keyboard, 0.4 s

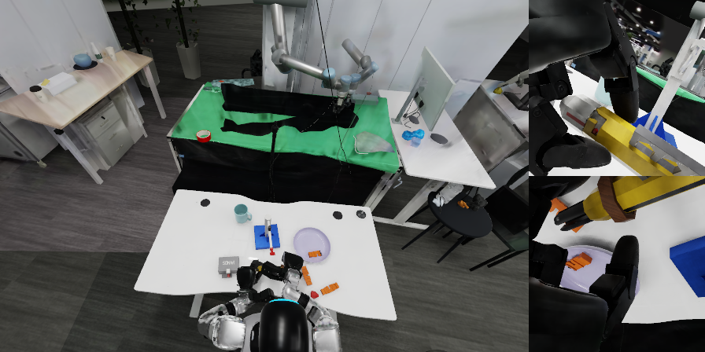R 112 1067 372, -23 97 4, 4 -3 100, 56, tips -12 50 133, -11 116 131, -48 45 62. L 7 1083 373, 45 65 62, -1 70 -72, 27, tips 5 -71 131, 6 -103 130, -40 -46 63. Camera 1163, 2 75 66, 100 -2 0

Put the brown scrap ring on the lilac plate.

R> d3 f13 w2 k9 q1 z6 L> x27
